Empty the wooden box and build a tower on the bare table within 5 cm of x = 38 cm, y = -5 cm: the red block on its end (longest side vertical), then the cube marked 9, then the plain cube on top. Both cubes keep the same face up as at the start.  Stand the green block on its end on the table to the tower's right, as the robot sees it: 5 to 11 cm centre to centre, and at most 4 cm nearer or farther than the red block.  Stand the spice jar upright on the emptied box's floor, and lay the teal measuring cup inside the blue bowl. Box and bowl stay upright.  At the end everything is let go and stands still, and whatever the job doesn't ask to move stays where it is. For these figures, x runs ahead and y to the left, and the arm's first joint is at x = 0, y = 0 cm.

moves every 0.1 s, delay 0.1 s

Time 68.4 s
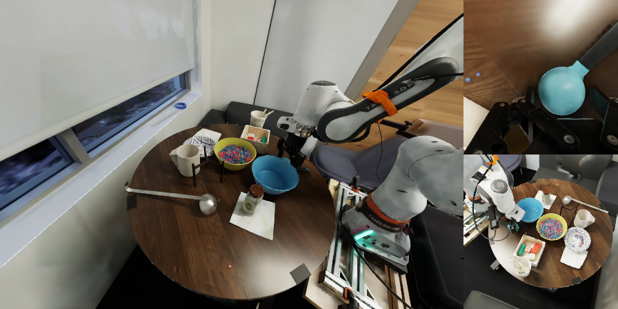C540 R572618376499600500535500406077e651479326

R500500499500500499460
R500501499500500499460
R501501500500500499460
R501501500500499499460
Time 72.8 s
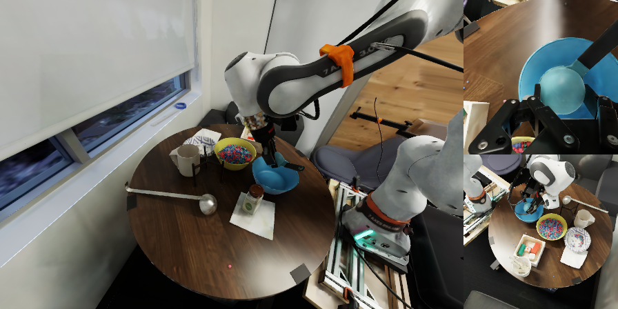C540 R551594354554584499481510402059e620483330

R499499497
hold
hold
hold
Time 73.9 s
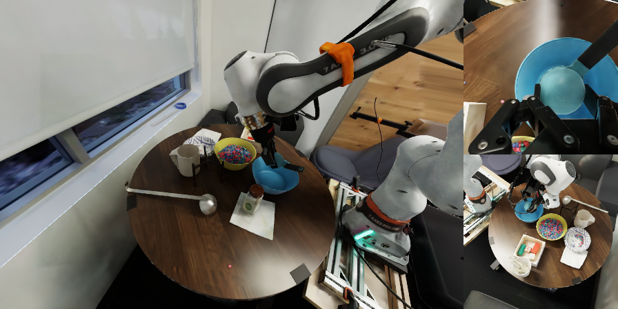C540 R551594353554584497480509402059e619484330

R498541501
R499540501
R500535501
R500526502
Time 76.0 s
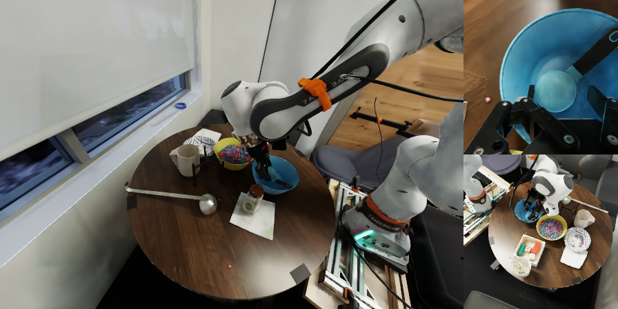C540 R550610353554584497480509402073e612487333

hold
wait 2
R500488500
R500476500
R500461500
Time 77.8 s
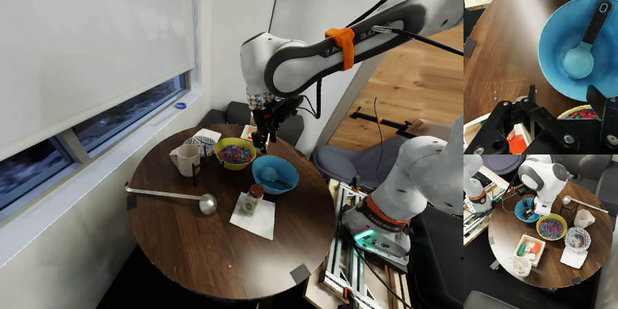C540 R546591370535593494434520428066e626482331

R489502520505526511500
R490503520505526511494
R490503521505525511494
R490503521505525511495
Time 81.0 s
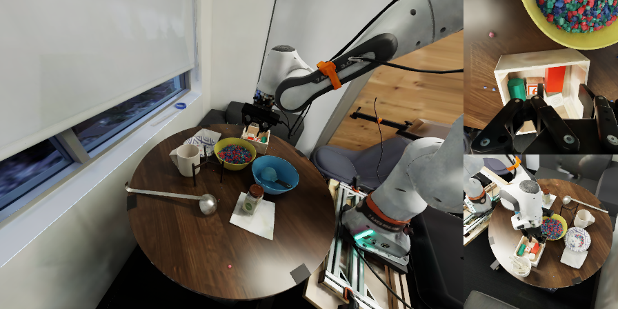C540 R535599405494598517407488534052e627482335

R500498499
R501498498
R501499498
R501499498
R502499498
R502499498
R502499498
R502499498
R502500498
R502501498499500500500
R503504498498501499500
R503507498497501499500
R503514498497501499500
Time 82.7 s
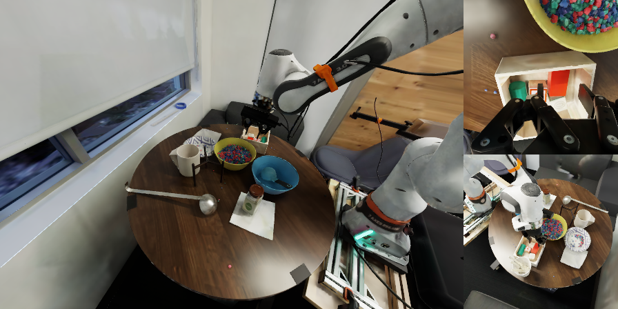C540 R535603405496599516407491534052e626483336

R497526501
R497525502
R498524503
R498518503
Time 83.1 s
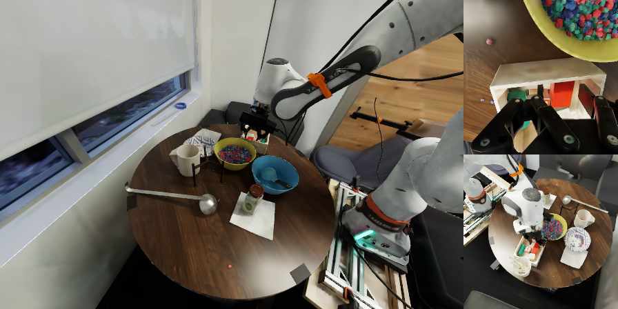C540 R535610404496599515407491534052e622484338

R499512503
R499507503
R499505503
R499504503
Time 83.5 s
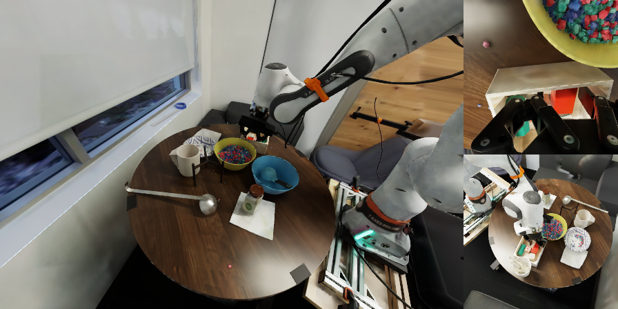C540 R535612404496599515407491534052e621484339

R499504503
R500504503500501501491
R500504502500500501491
R500503501500500501493
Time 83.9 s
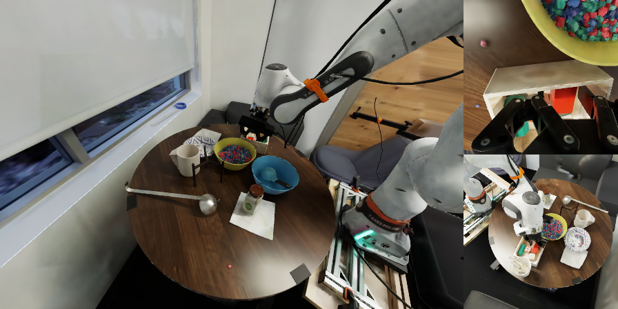C540 R535612405495599515407490535047e621485340

hold
hold
hold
hold
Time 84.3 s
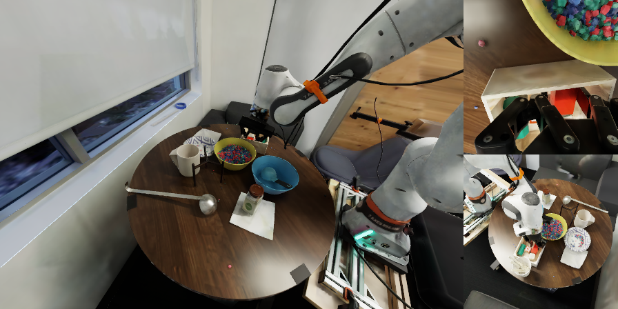C540 R535613405495599515407490535043e621485340

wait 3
R500499499500500500491
R500499499500500500491
R500500499500500500493
R500501499
R500501499500500500465
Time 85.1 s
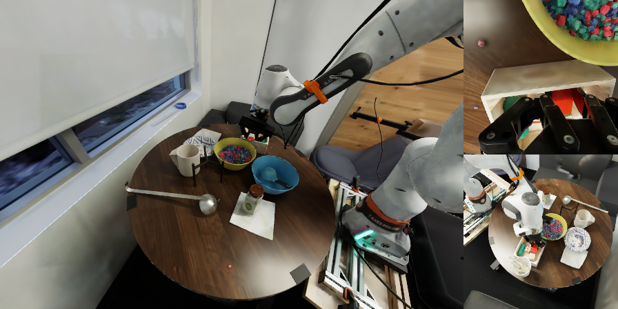C540 R535613405495599515407490535034e621485340

R500501499500500500465
R500501499500500500465
R500501499500500500470
R500501499500500500470
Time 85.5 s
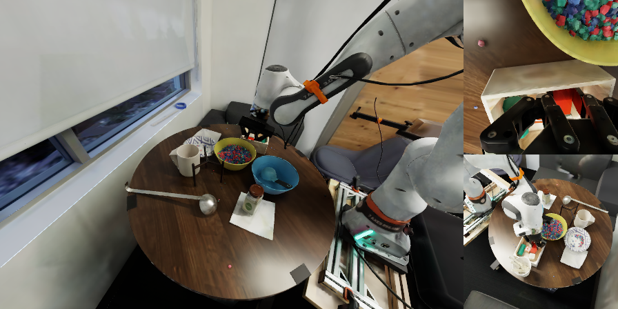C540 R535613405495599515407490535031e621485340

R500501499500500500470
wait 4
R502488498
R504475496
R504455496
R505437495
R508432494494501502490
R510433492488501505490
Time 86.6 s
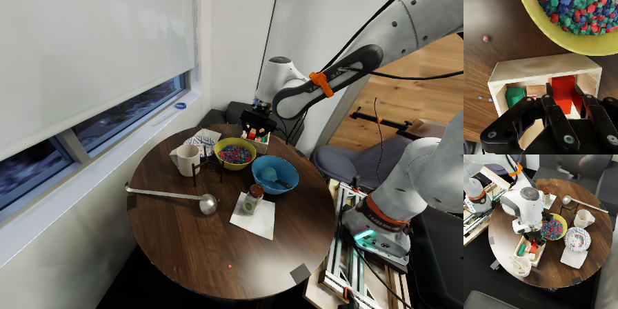C540 R535604405494599516407488536031e625483337

R516449490482501508490
R522464491479501510490
R526477491477502511490
R528484489476502512490
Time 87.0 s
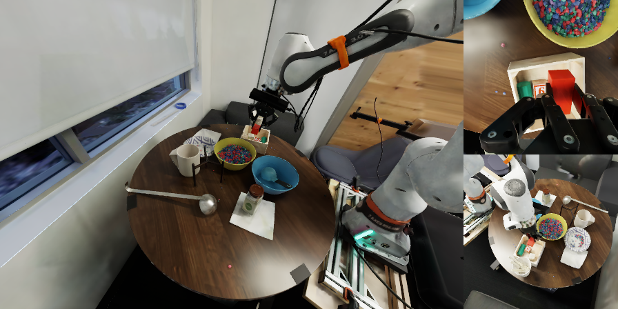C540 R540590403484599497410487542031e634480333

R529488485475501513490
R530489482475501514490
R529489481476501514490
R529489481476502515490
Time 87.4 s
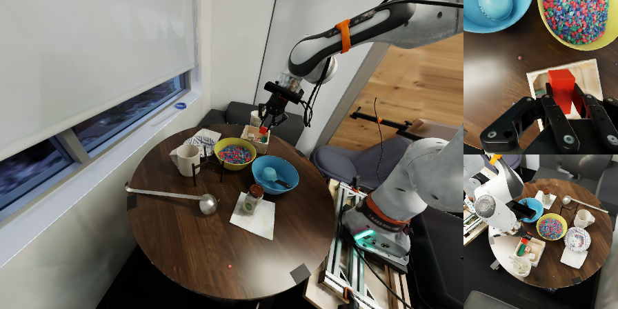C540 R548590400472592474414487549031e638480333

R527490481476502515490
R527491482476502516490
R526493483476502516490
R525495484476502516490
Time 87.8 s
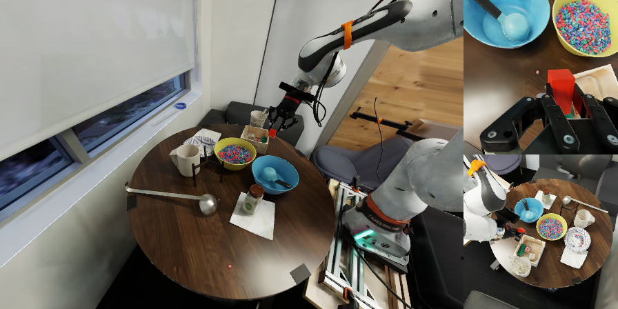C540 R558590395459579455417489555031e640480335

R523499487476502516490
R522503489476502516490
R520507491476503515490
R519510493476503515490
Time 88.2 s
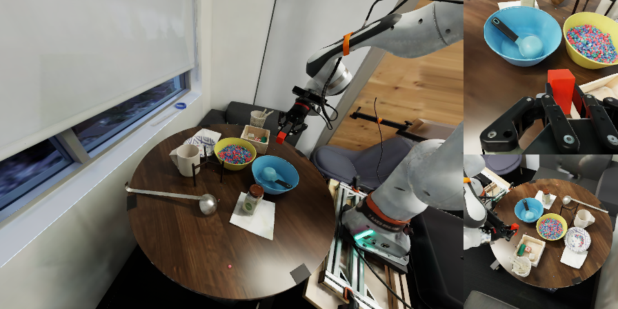C540 R566592390447559440421491561031e639481340

R516513495476503515490
R514515497476503516490
R511517500477503515490
R507516505479503514490
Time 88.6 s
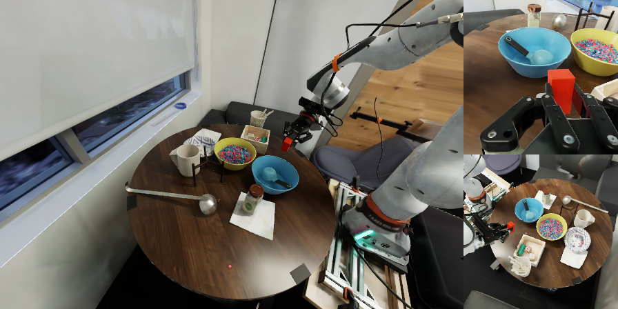C540 R572596386439539431424496565030e633485350

R504514508483502512490
R500507510489501509490
R498504511492500507490
R496501511495499506490
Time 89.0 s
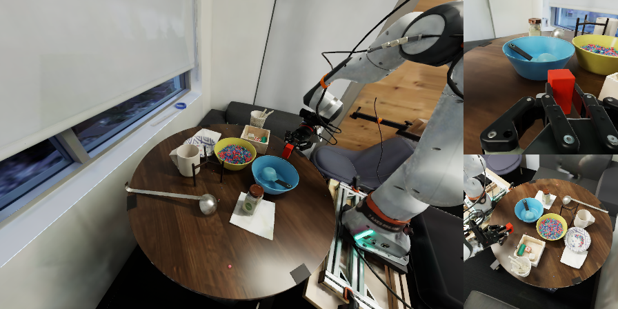C540 R575603384434522428427500568030e626492362

R496499510496499506490
R496500510496500506490
R497501509496500506490
R497502509496500506490
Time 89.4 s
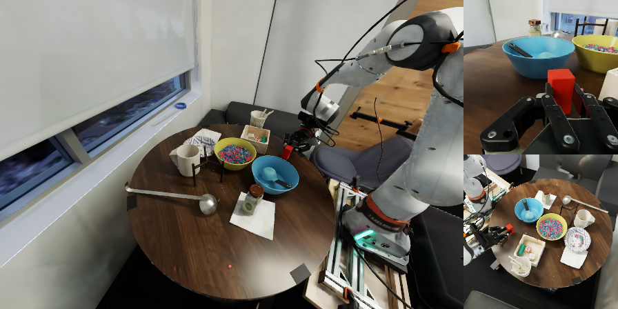C540 R575605385433518428427501568030e623495366

R497500509496500505490
R496497509497500504490
R496495509498500504490
R496492509499500504490
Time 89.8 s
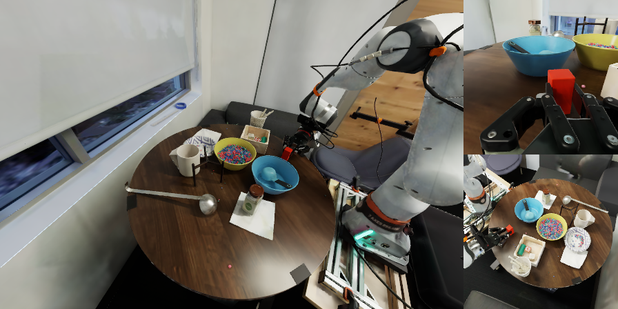C540 R575607385433515427427502568030e622497368

R496491509499500504490
R496491509499500504490
R497493507499500503490
R498497505
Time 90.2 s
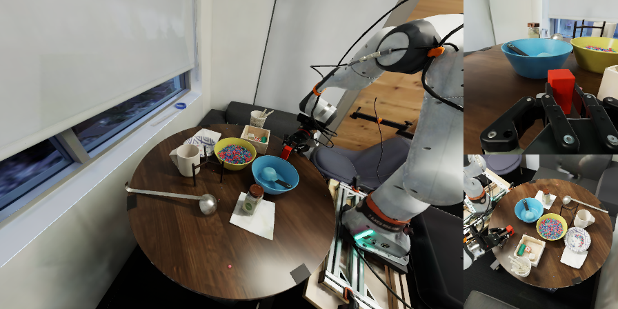C540 R574606386433514427427501568030e622498369

R499499502
hold
hold
hold
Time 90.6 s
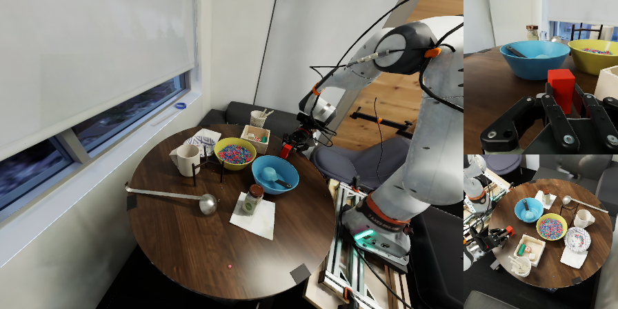C540 R574605387433512427427501568030e622499370

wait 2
R500503500
R500506500
R500510500499500500490
R500512500
R500511500
R500507501
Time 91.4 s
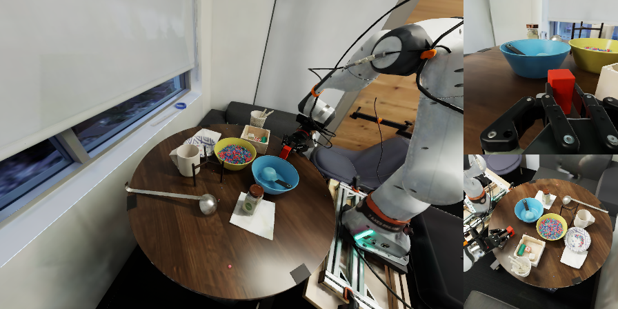C540 R574607387433512427427501568030e621500371

R500504501
R500501502
R500500501
hold
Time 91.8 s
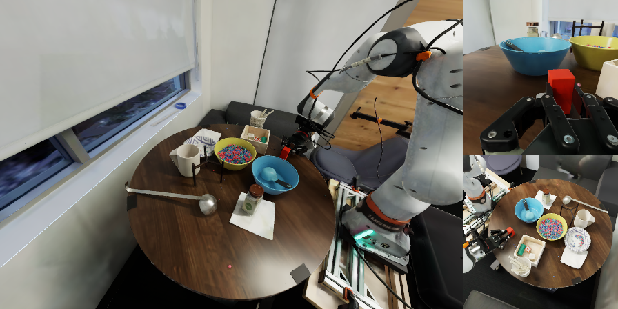C540 R574609387433511427427501568030e620501372

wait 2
R500500500500500500525
R500500500500500500525
R500500500500500500525
R500500500500500500517
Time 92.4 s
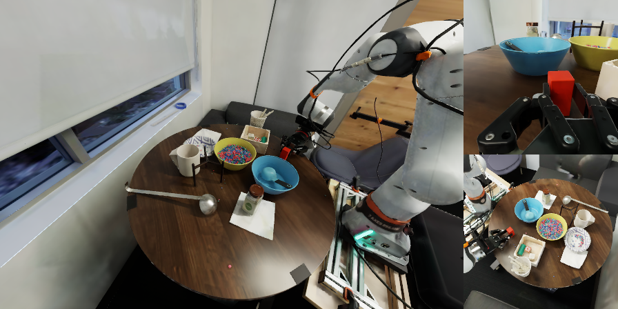C540 R574608387433511427427501568042e620501372

R500500500500500500508
hold
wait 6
R505491506
R511482512
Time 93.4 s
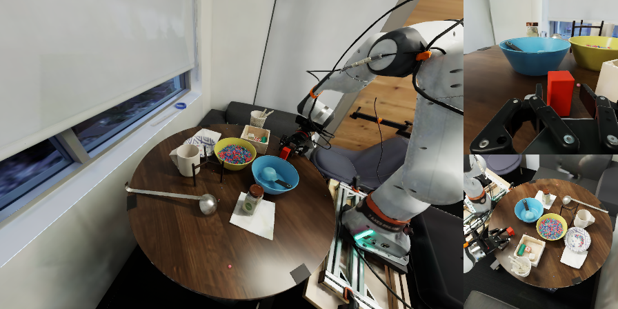C540 R574608387433511427427501568055e621501372

R514476514505495501500
R516473513510490501500
R513476507515484501500
R509479501518481501500
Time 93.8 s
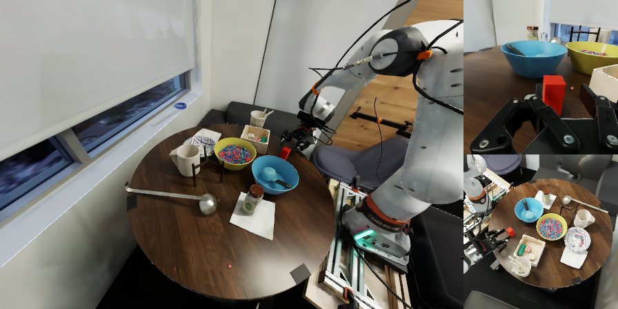C540 R576604392435512425425496566055e622500372

R506484498520479502500
R503488495521478502500
R502492496522478502500
R501494497523478501500
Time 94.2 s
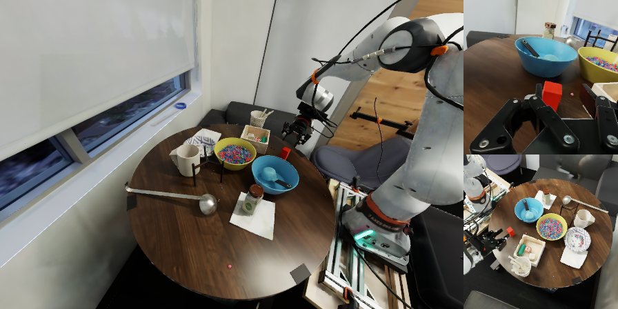C540 R577598393448523418415483549055e623497368

R501495499523478501500
R501495500523478502500
R501495501524479502500
R501496502524479503500
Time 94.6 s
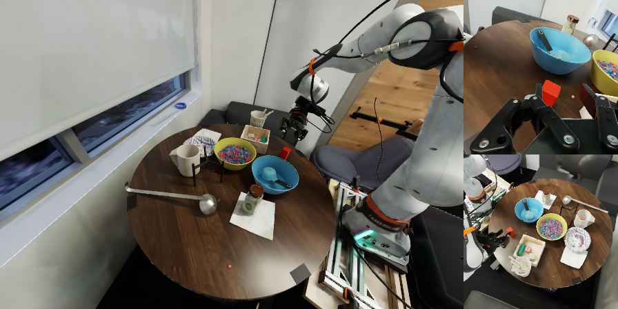C540 R575596393466540415407471523055e622493363

R501496503524479503500
R501496503523479503500
R500496504523479503500
R500497504523479503500
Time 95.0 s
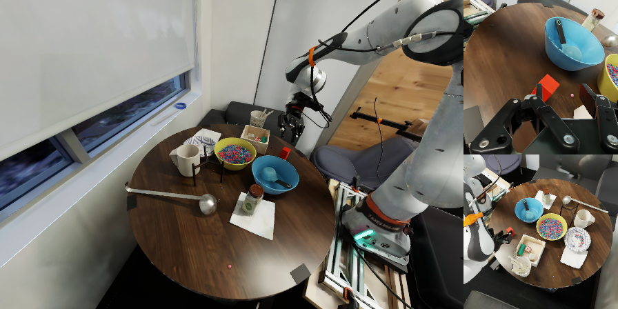C540 R574595394479554418406466502055e623491358

R499497505523479503500
R499497505523478503500
R499497505523478504505
R499497505523478504505
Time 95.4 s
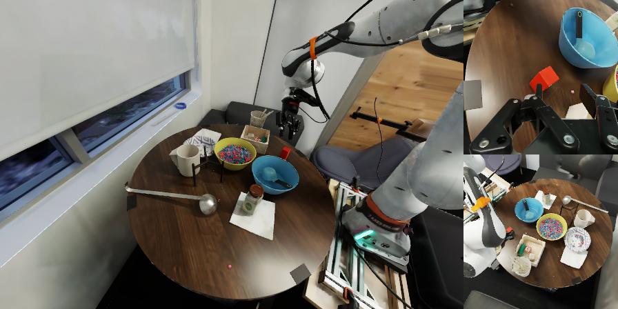C540 R572594396494570429410465473055e624487352

R499498504523479505500
R500498503523479505500
R501499502523479505500
R501498502523478505500
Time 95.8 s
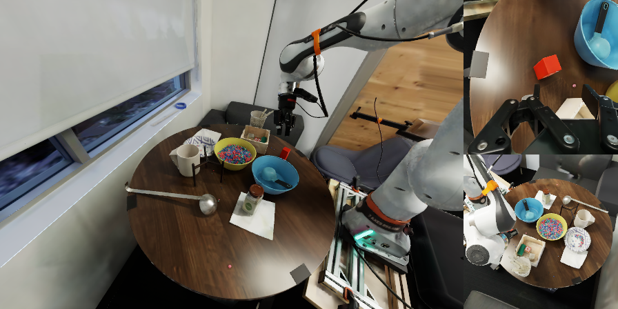C540 R570594398502581442418468452060e626485347

R501498502523478505500
R500498502523478505500
R500498502522478505500
R499498502522478505500
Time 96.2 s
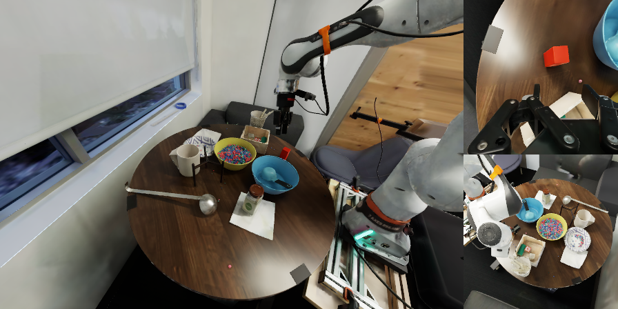C540 R568594400509591460431477432060e630482341

R499498503522478505505
R499498503522478506505
R499498502522477506500
R499498502522477506500
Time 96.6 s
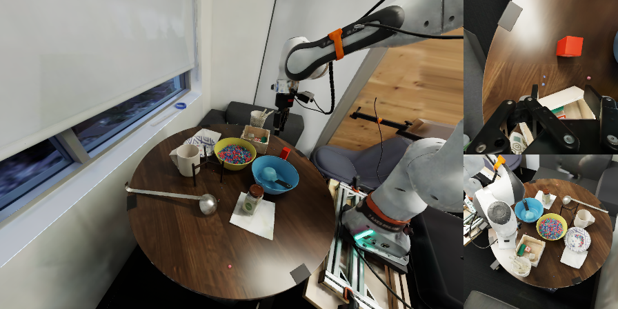C540 R565594403511598483448491415065e635480335

R497498502522477506500
R496498502522477506500
R488500506516482505506
R482502508511487503506
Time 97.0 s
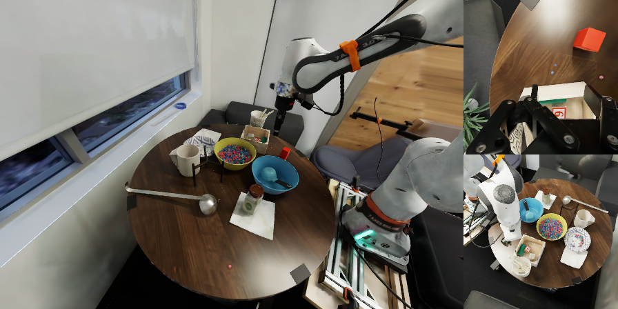C540 R563595405508600504465507407066e639479331

R479503511506492502505
R479505514505494501500
R480505514504495501500
R482507514503495500500
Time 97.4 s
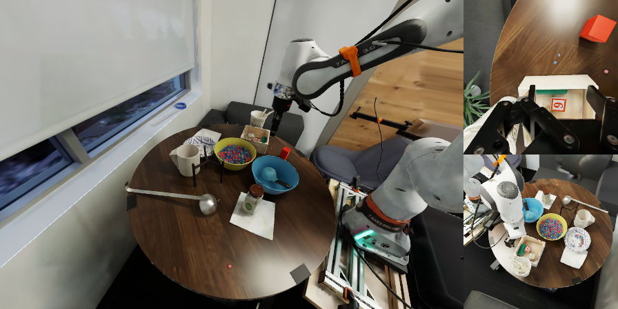C540 R558595407506600508468509406072e638480331

R484508511503495500500
R485508510503495500500
R486508508503496500500
R487507508503496501500
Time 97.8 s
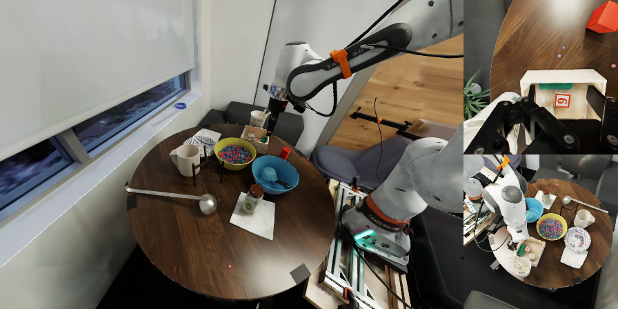C540 R556598409506599508469509405072e635480333

R488507507503496501500
R489506507502496501500
R490504505502496501500
R491501504502497501500
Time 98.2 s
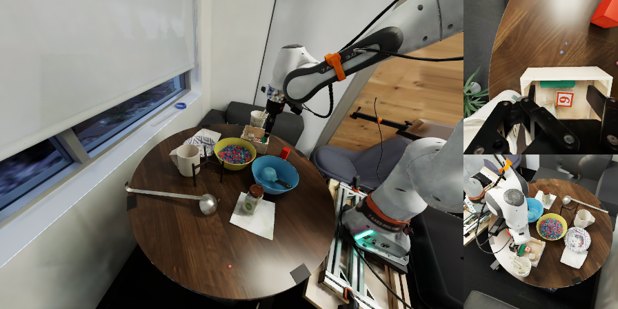C540 R555600410506599508469510405072e632481335

R492500504502497501500
R493499503502497501500
R493499502502497501500
R494499502502497501500
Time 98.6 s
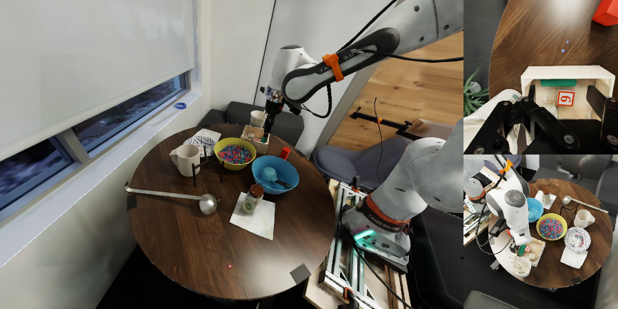C540 R554600411506599508470510405072e632481335

R495500502502497501500
R497500502
R500500502
R502500502
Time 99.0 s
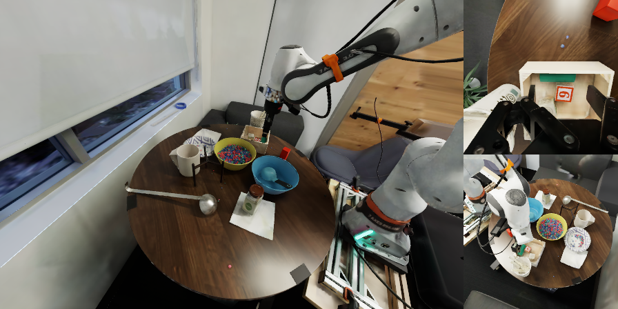C540 R552600411505599510472511405072e631481335

R502500502
hold
hold
hold
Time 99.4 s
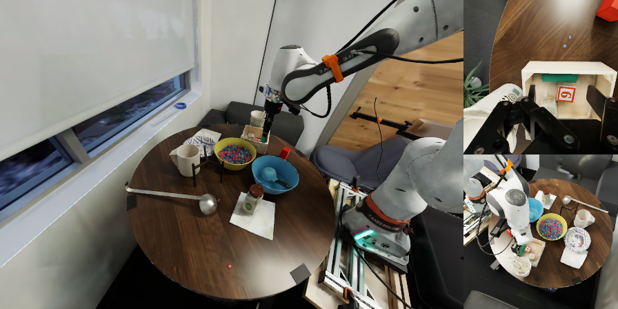C540 R552600411505599510472511405072e631481336

hold
R501501499499500498500
R502502499499500496500
R503505499498501495500
R503508498497501493500
R502512499498502494500
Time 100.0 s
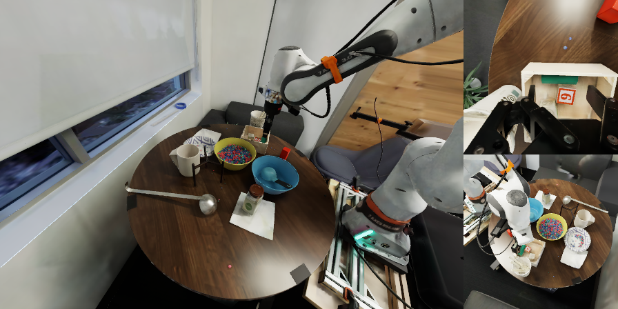C540 R553601411507599510473511404072e630481336

R501515500498502496500
R500518500499502497500
R500518500499502498500
R498513501
